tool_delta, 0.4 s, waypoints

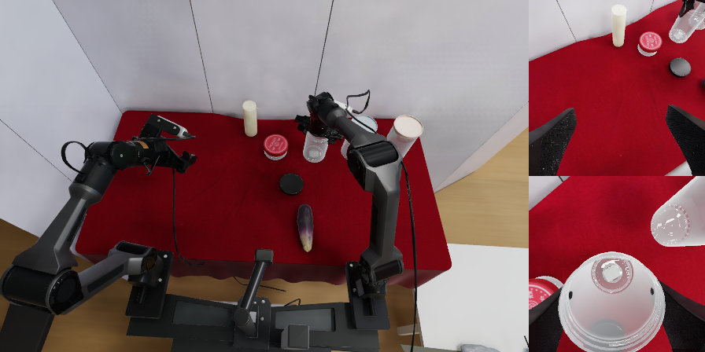R 183 846 646, 13 96 26, 88 1 -48, 81. L -237 677 466, 33 76 56, 87 -2 -49, 99. Camera 976, 0 87 50, 100 0 0

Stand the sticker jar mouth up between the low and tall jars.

R507499497500503500487 L501495500503501501501
